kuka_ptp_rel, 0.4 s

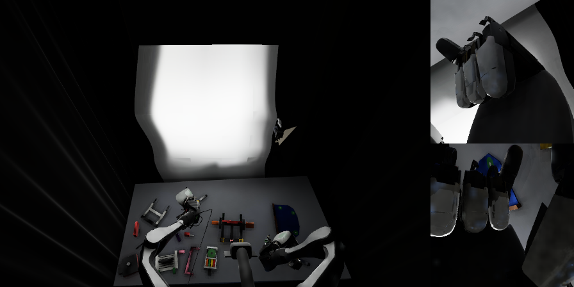R joints -57 -73 45 104 94 -154, 272 -337 36, -21 -41 -89, -89 46 0, 35, tips 31 105 75, 33 44 81, 25 75 10, 40 75 -2, 55 74 -18. L joints 33 -89 95 -100 -55 116, 592 178 36, 49 -61 -62, 78 62 0, 26, tips 35 -100 69, 35 -47 71, 16 -73 11, 31 -72 -4, 44 -72 -18. Camera -56 55 1193, 70 -2 -71, -4 -100 -2

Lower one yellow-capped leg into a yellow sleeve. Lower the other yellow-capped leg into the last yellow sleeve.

R: PTP_REL {A1 -1.66, A2 -1.17, A3 1.20, A4 -0.65, A5 -0.21, A6 1.48}
R: GRIP(32.1)
L: PTP_REL {A1 0.55, A2 -2.22, A3 2.81, A4 0.28, A5 0.59, A6 -0.54}
L: GRIP(33.1)
